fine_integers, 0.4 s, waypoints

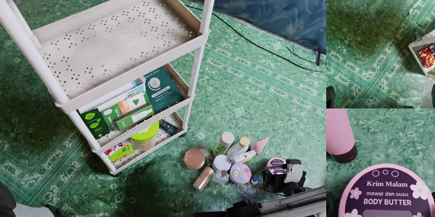R 196 -481 34, 86 1 -52, 1 -100 -1, 97. L 269 395 489, 46 -1 -89, 2 -100 2, 98. Camera -35 -34 945, 49 -2 -87, -4 -100 0
19637,-48057,3438,-27270,-18,-15388,9697,26949,39520,48889,30384,330,7376,9815

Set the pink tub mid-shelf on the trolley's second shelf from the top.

19581,-48189,3447,-27288,-38,-15405,8468,26952,39515,48910,30382,330,7388,9820
